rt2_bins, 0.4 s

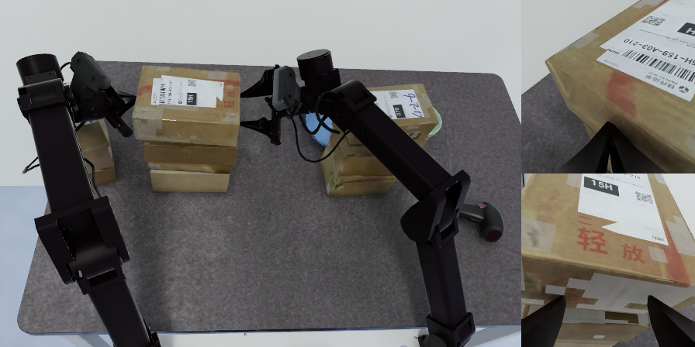R 464 103 252, 21 86 -46, 96 -9 27, 64. L 472 329 268, 58 -65 -49, -78 -62 -11, 0. Camera -116 189 911, 53 -14 -84, -8 -99 11

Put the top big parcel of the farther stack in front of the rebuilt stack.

0 128 127 128 129 128 128 73 128 128 128 128 128 128 255
